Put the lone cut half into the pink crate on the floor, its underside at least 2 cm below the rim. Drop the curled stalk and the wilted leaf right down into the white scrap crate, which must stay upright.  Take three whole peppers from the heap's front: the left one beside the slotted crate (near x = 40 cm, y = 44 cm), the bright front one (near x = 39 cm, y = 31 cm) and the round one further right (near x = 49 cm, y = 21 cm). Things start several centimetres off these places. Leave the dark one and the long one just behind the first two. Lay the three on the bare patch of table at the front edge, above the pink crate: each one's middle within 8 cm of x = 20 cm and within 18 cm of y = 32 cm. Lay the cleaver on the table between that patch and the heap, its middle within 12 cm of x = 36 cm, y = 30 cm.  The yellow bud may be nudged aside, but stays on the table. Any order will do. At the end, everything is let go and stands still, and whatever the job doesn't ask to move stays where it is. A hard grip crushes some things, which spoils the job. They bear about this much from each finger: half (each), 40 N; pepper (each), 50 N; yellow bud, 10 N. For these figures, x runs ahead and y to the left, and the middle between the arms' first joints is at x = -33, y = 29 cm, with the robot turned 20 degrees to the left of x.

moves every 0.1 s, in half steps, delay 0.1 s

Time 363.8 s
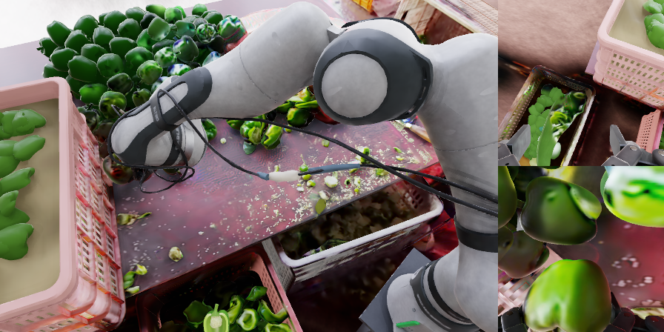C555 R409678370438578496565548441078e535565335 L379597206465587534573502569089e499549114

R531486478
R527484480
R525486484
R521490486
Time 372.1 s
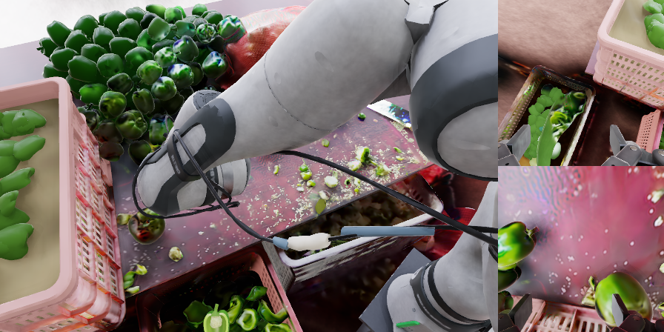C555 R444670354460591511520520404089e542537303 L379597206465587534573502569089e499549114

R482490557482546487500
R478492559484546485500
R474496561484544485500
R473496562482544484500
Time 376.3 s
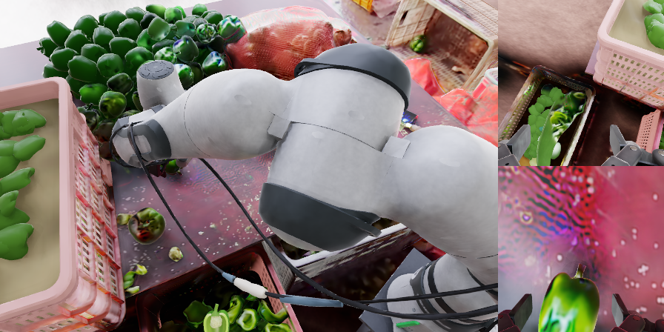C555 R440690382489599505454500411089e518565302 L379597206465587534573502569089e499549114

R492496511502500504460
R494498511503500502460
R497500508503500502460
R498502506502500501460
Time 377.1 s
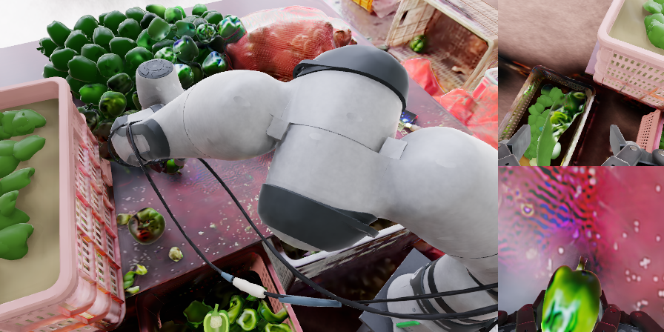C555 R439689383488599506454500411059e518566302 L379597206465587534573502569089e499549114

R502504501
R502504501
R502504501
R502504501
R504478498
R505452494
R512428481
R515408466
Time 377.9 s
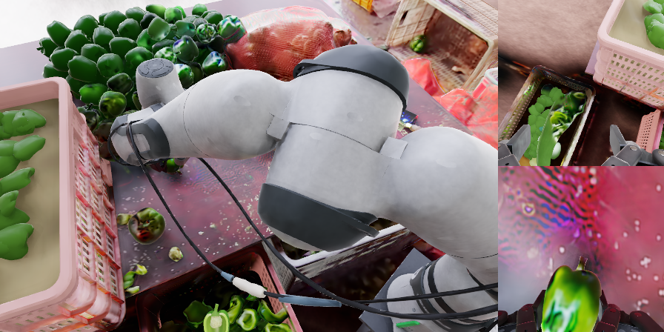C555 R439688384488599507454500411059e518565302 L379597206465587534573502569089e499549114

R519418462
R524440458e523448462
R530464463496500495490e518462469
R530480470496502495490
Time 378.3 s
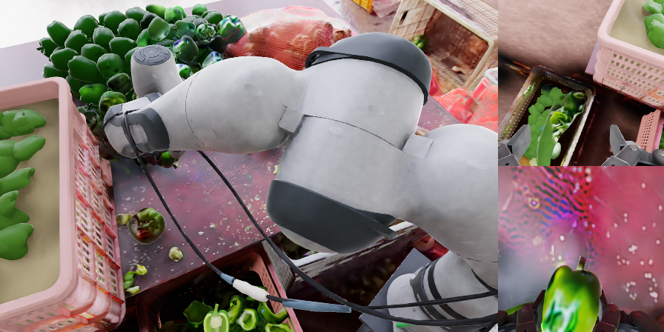C555 R437679383485599508455501411059e520561300 L379597206465587534573502569089e499549114

R528486473496502495490
R521484476495502496490
R517482478
R510482483
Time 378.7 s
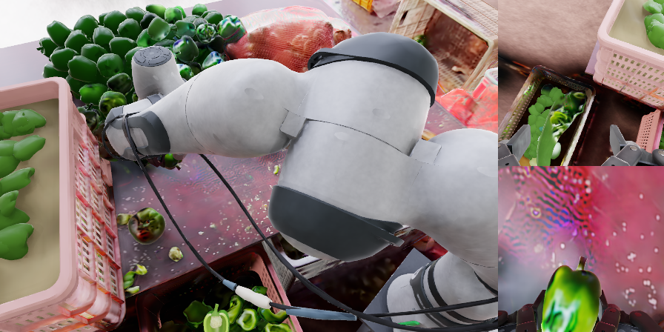C555 R440679381487599508455501411059e521559298 L379597206465587534573502569089e499549114

R506488489
R504494495
hold
R499504504
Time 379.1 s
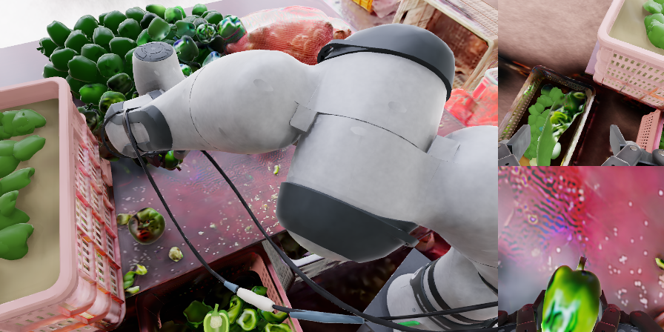C555 R441676379487599506455499411059e522557297 L379597206465587534573502569089e499549114

R496506505
R496504505
R496504505
R496504505
R496504505
R495504504
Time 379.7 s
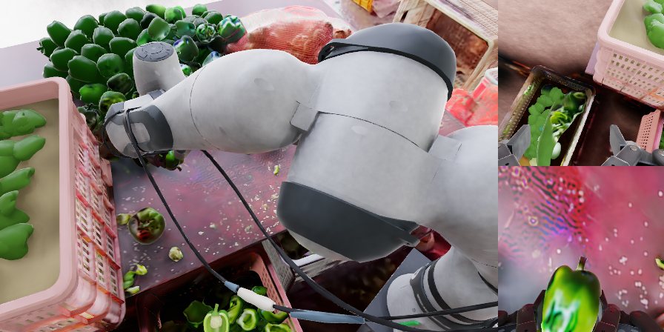C555 R442676379487599506454499411059e522557297 L379597206465587534573502569089e499549114

R495504504
R495504504
R495504504
R494502505
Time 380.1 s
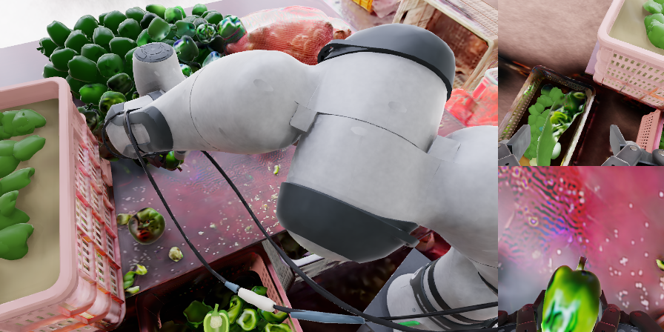C555 R442677379488599506454500411059e522557297 L379597206465587534573502569089e499549114

R495500504
R496500505
R498500503
hold
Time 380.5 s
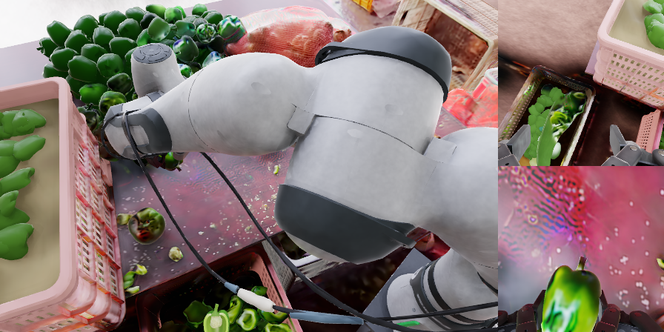C555 R441677379488599506454500411059e522557297 L379597206465587534573502569089e499549114

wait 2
R511498478500490500490
R524498455500478500490
R535498426500466500490
R548494403499460502490
R550490397498460503490
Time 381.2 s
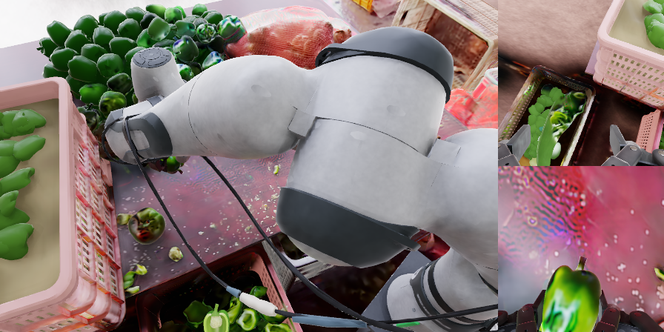C555 R442678376489599506462501407059e522556295 L379597206465587534573502569089e499549114

R556484392498458503490
R560482390498456503490
R560482397498458503490
R561484393498458503490
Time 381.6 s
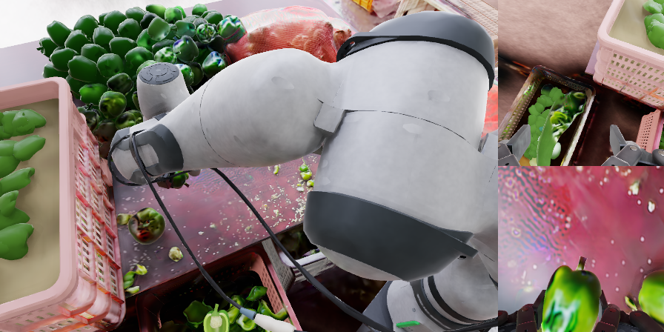C555 R447678363488599504480502402059e527550291 L379597206465587534573502569089e499549114

R562484391498456503490
R560486397498458503490
R559500402496460505490
R556510412496464505490
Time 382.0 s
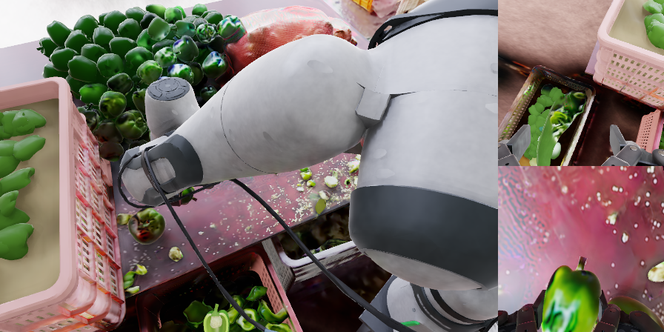C555 R453678349488599501501501400059e533543288 L379597206465587534573502569089e499549114

R552518424498468503490
R542514441498476503490
R532516457499484504490
R524518468498490506490
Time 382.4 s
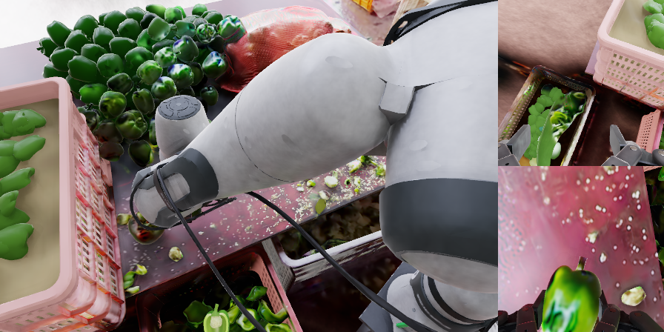C555 R457682342489599499512500401059e535541288 L379597206465587534573502569089e499549114

R520518473498494506490
R517518478498496506490
R516518482498496506490
R515520486
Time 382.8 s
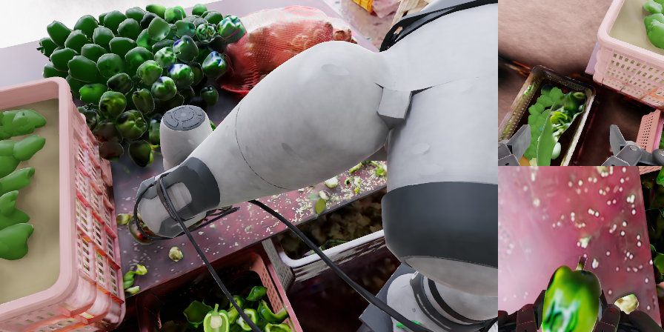C555 R458684339488599499514500401059e535541287 L379597206465587534573502569089e499549114

R516522489
R514524491
R514520491
R513514492
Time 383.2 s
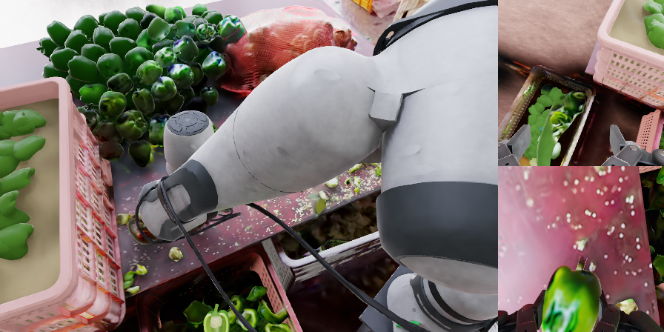C555 R459687338487599498514500401059e534541288 L379597206465587534573502569089e499549114

R510508493
R510504493
R509502494
R511502496499498502531
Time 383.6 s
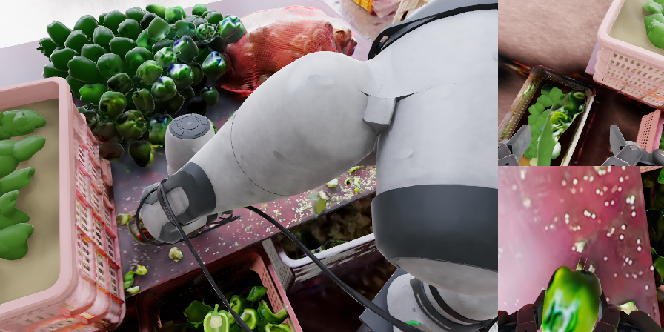C555 R459688338487599498515500401058e534542288 L379597206465587534573502569089e499549114

R509500494499498502531
R505498496500500500531
R504496495500500500523
R504496495500500500513
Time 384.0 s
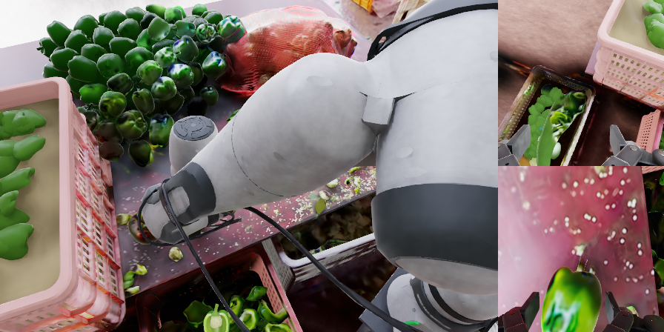C555 R460689338486599498515500401081e534542288 L379597206465587534573502569089e499549114

R502496494
R502496497
hold
hold
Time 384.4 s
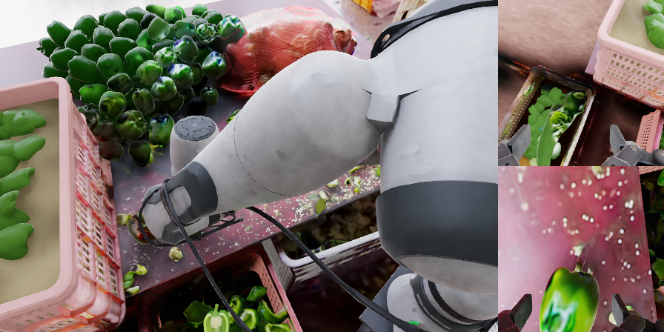C555 R460688337486599498515500401090e534541288 L379597206465587534573502569089e499549114

hold
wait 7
R504474501
R508446503
R511412516501508498500
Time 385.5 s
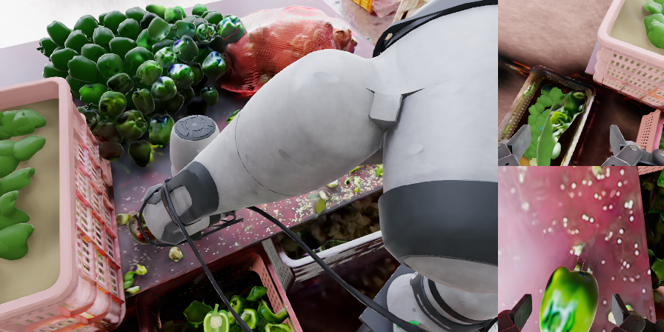C555 R460687338486599499516501401090e535541288 L379597206465587534573502569089e499549114

R515386524500518497500
R516402542495526496500
R515426559495532496500
R514454571496532495500
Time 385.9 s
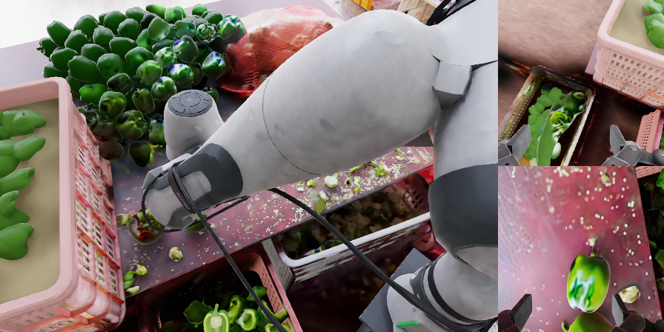C555 R460674344486599503509504400090e542535287 L379597206465587534573502569089e499549114

R510478583500532493500
R498492589502532491500
R489500597502532491500
R489506577502524491500
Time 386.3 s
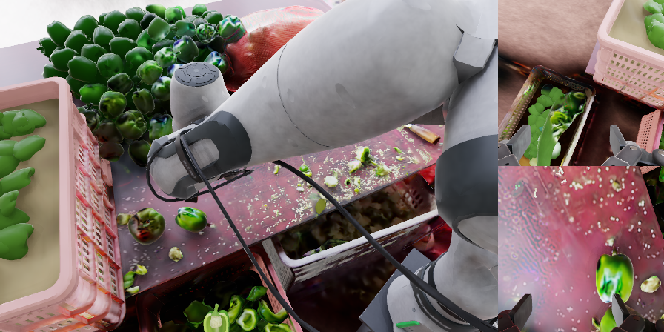C555 R463669355487599504493504400090e543534289 L379597206465587534573502569089e499549114

R489508584503524490500
R487510590503526490500
R484508601503530490500
R486508582502522491500
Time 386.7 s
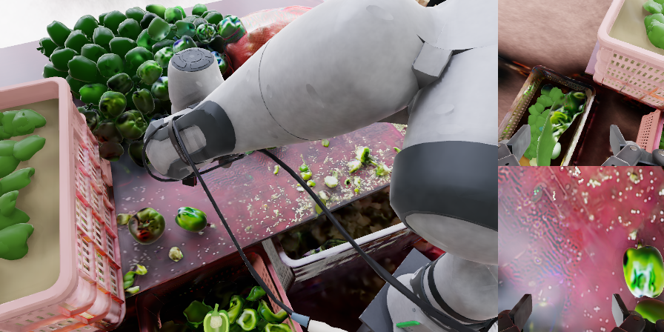C555 R463668366490599507482505402090e539538290 L379597206465587534573502569089e499549114

R486508585503524492500
R485508589503526492500
R484508598503530492500
R484508578500524493500e457548530
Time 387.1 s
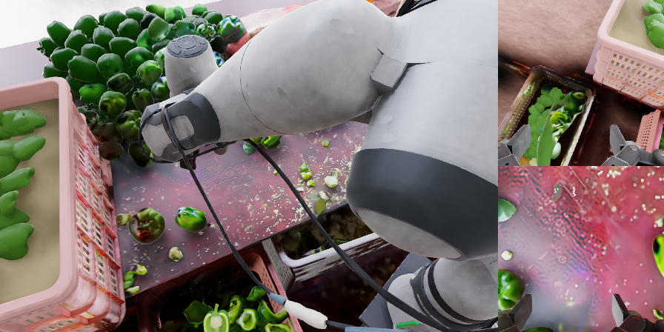C555 R462668379493599511469509405090e533543293 L379597206465587534573502569089e499549114

R485510584500524493500e455552534
R485510586500526493500
R484510598500530493500
R485510576500522493500
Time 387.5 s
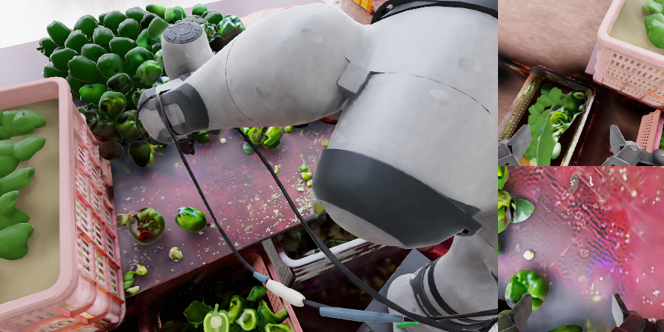C555 R462668389495599513460510409090e530547296 L379597206465587534573502569089e499549114

R484516581500522493500
R484518578500522493500
R484520578500522493500e452578531
R486520575499520494500e454578528
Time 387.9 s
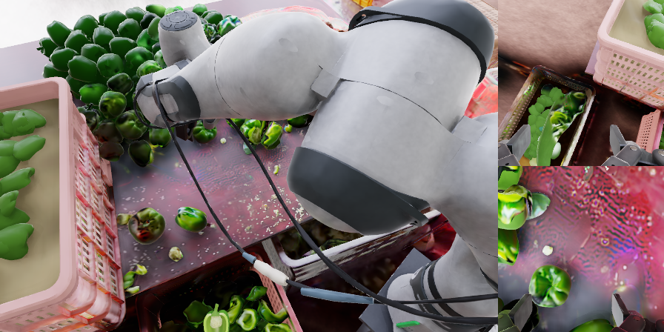C555 R462668400499599515450512414090e526553301 L379597206465587534573502569089e499549114

R485520556501516496500
R482528544500512497500
R480530533497510498500
R482530527497508498500
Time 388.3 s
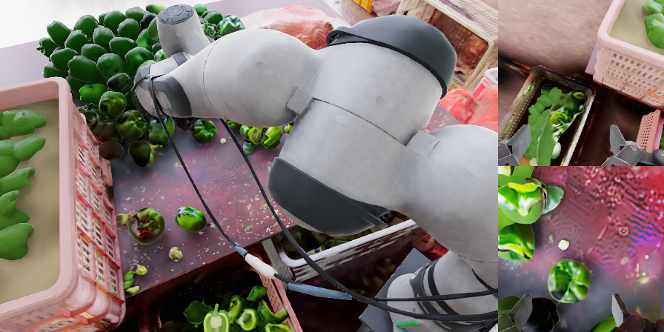C555 R462669408501599517445515418090e522559303 L379597206465587534573502569089e499549114

R484528525496506499500e474556515
R485526524496506499500e475554514
R486526522496504499500
R486526519
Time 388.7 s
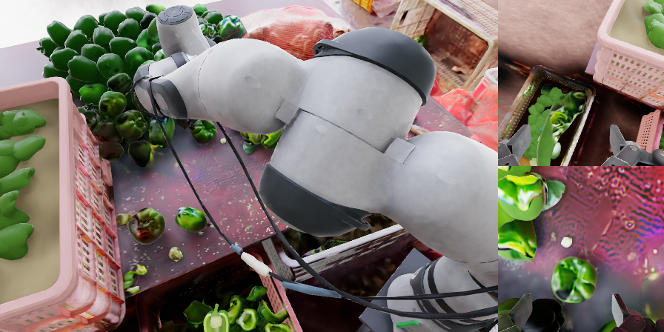C555 R462671411502599517442515420090e520563304 L379597206465587534573502569089e499549114

R485526516
R486522512
R487518510e486536509
R488514506e487532508
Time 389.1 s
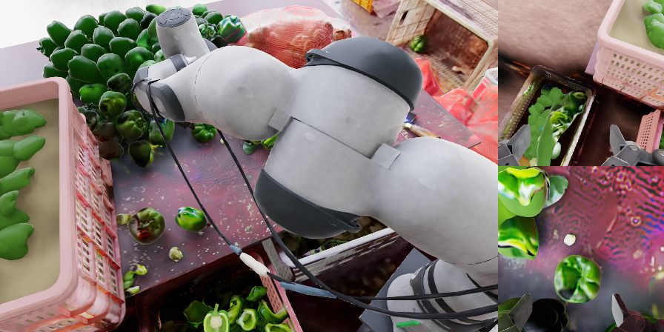C555 R461673413503598518442516420090e518566305 L379597206465587534573502569089e499549114

R488514503
R487514500
R487514498
R488512499
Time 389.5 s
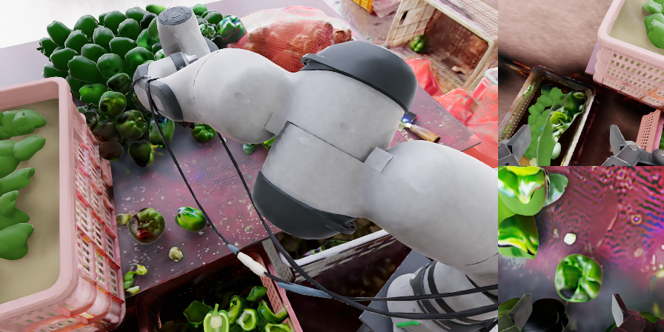C555 R461674413502599516441515420090e518568305 L379597206465587534573502569089e499549114

R493508502
R498504503
hold
hold
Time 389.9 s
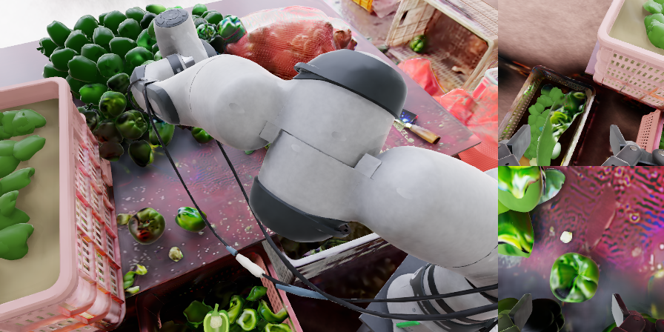C555 R460675413503599515442514420090e517570306 L379597206465587534573502569089e499549114

hold
hold
hold
hold
hold
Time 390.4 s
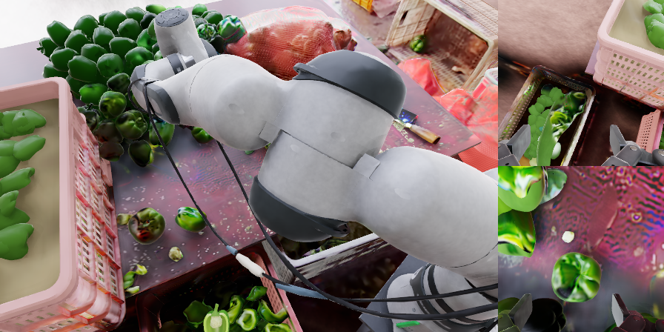C555 R460675414503599516442515420090e517571306 L379597206465587534573502569089e499549114

R498498496
R498498496
R501522498
R503546502
R504572508
R505590516
R502596524
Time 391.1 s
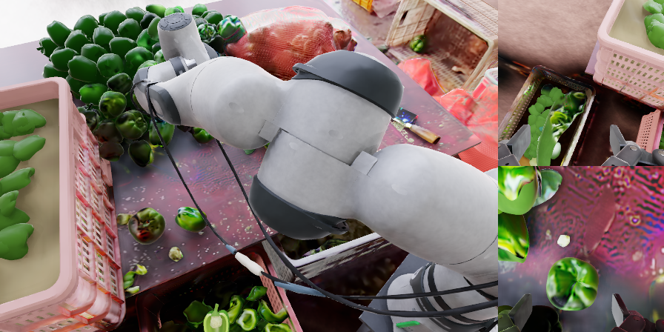C555 R461681413503599512442511419090e516573308 L379597206465587534573502569089e499549114

R497596528507502500500
R494570525507500500500e486558512
R492542521507500500500
R491520518507500500500
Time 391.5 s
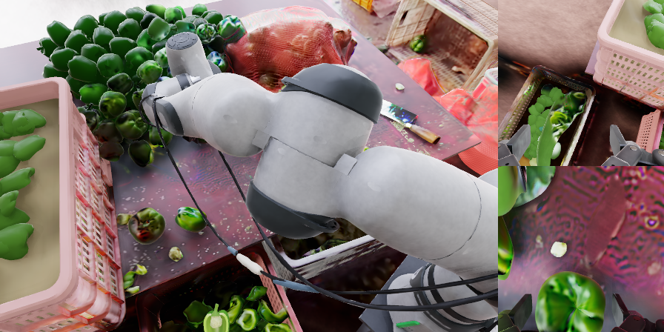C555 R462692414503599512441511420090e515579310 L379597206465587534573502569089e499549114

R491506518509500502500
R494502518507500500500
R498502519508500499500
R501506516508500499460
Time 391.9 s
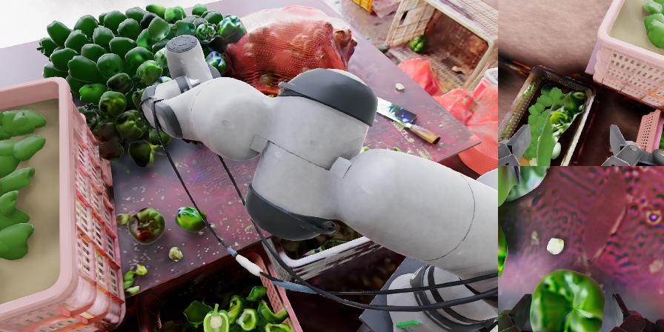C555 R461693415502599512441511420090e514580310 L379597206465587534573502569089e499549114

R502508511506500499460
R502508504503500500460
R500504500501500498460
R501504498501500498460
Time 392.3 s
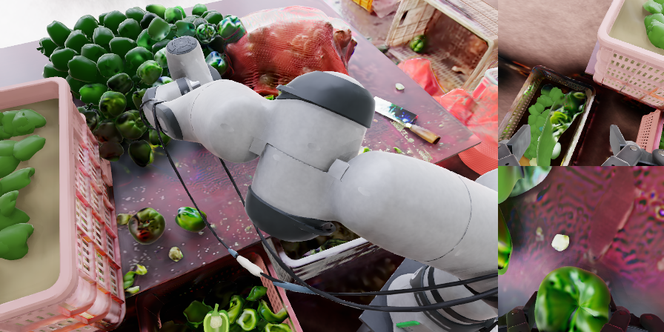C555 R461693416502599515441513420072e514581310 L379597206465587534573502569089e499549114

R501504498501500498460
R501504498501500498460
hold
hold
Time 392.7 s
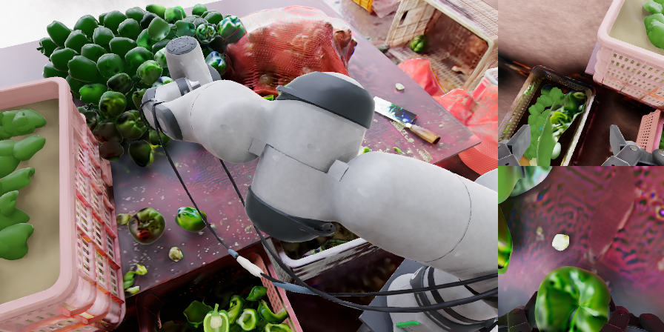C555 R461693416503599515442514420071e514581310 L379597206465587534573502569089e499549114

R501504498
hold
R503474492
R504444488
R510420473
R518402453
R520418447494502501490
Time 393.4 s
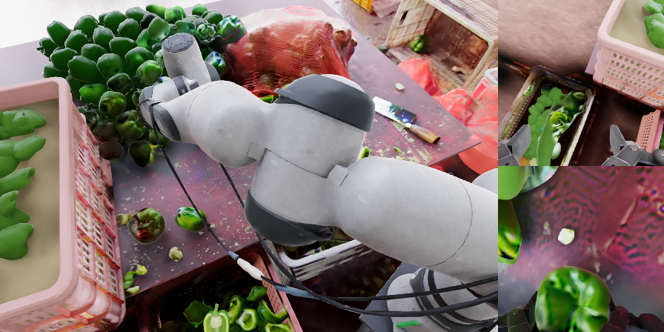C555 R460688418503598519443517420071e514580308 L379597206465587534573502569089e499549114

R523440447492502501490
R525464456489502502490
R528478466488502499490
R525482474491502498490
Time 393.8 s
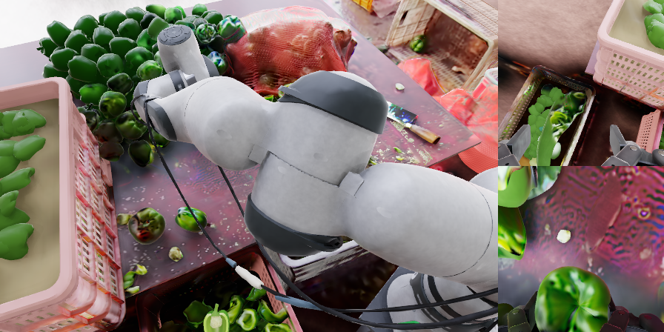C555 R460682414502598519442517420071e514576304 L379597206465587534573502569089e499549114

R521480476491502498490
R512476477493500500490
R503476480493500502490
R496480485
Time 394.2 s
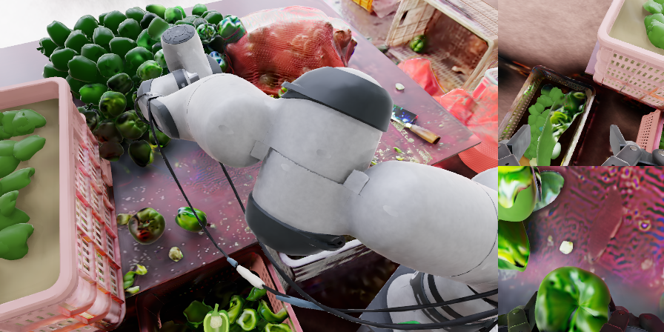C555 R463682413504598517441516421071e515574303 L379597206465587534573502569089e499549114

R494488491
R495496496
R499504502
R499508504
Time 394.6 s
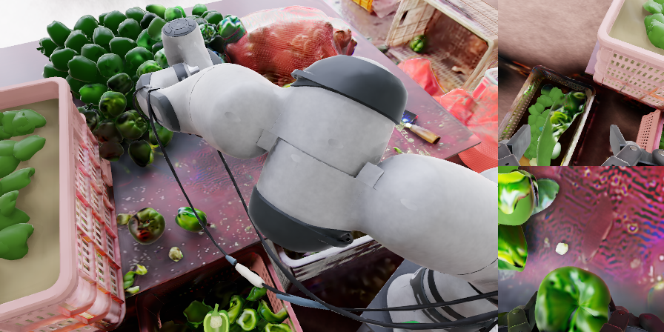C555 R463679410502599515441513420071e516570303 L379597206465587534573502569089e499549114

R500506507
R498504509
R499502512
R499502512
R499502512
R497502510
